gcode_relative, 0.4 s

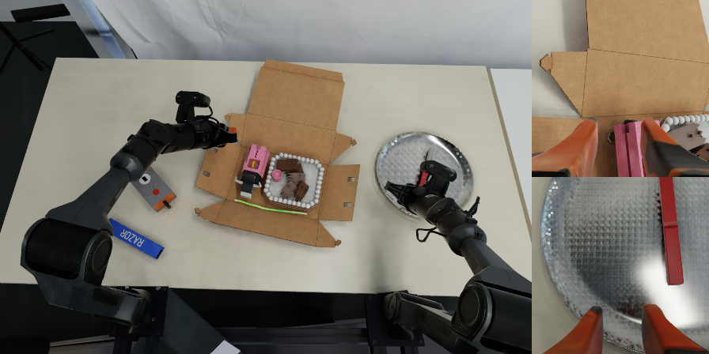R 279 -356 64, 51 -5 -86, -38 -91 -18, 30. L 405 106 149, 48 -54 -69, -33 -84 43, 31. Camera -5 -2 885, 37 1 -93, 2 -100 0

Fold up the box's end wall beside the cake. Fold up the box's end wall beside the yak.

T1 G91 G1 X-0.5 Y79.8 Z10.1 A18.0 B1.7 C10.4 S29.9
T2 G91 G1 X-28.4 Y65.1 Z-53.5 A-0.7 B17.2 C-1.0 S30.4
